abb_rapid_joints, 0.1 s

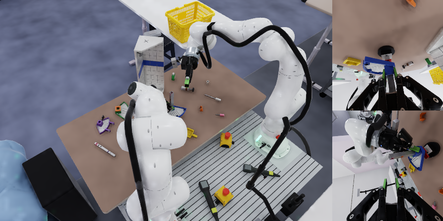R joints -3 17 16 -107 56 78 -33, 416 -84 231, -61 74 -28, 14 -25 -96, 31. L joints -12 4 -21 -131 -57 138 -68, 429 18 92, -8 -64 -77, 99 -14 2, 29. Camera -274 578 1171, 50 -38 -78, -60 -80 0
T_ROB_R: MoveAbsJ [-2.9,16.9,15.8,-106.9,56.0,78.0,-33.3], vmax, fine, tool0;
T_ROB_R: g_MoveTo 31.0;
T_ROB_L: MoveAbsJ [-12.3,4.4,-20.6,-130.9,-56.8,137.9,-68.2], vmax, fine, tool0;
T_ROB_L: g_MoveTo 28.9;

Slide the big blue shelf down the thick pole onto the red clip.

T_ROB_R: g_MoveTo 31.4;
T_ROB_L: MoveAbsJ [-12.4,4.7,-20.7,-131.1,-57.2,138.4,-67.7], vmax, fine, tool0;
T_ROB_L: g_MoveTo 0.1;
